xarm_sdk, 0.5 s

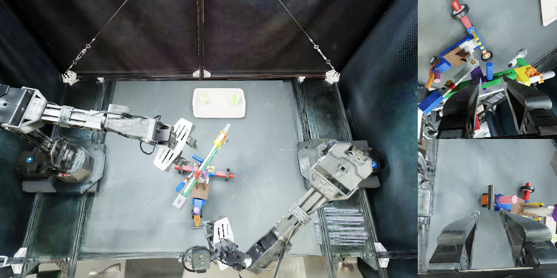R -235 -12 106, 45 53 -72, 81 10 58, 28. L -29 31 220, 10 -38 -92, 80 -52 30, 30. Camera -319 -5 974, 41 -2 -91, -2 -100 2
right.set_servo_cartesian([-234.5, -12.3, 105.5, 141.4, -22.8, 114.2])
right.set_gripper_position(389)
left.set_servo_cartesian([-28.9, 30.7, 220.3, 161.8, 14.8, 52.5])
left.set_gripper_position(425)

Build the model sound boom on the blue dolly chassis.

right.set_servo_cartesian([-230.9, -3.3, 106.0, 140.6, -24.0, 113.1])
right.set_gripper_position(397)
left.set_servo_cartesian([-28.9, 30.7, 220.3, 161.8, 14.8, 52.4])
left.set_gripper_position(423)
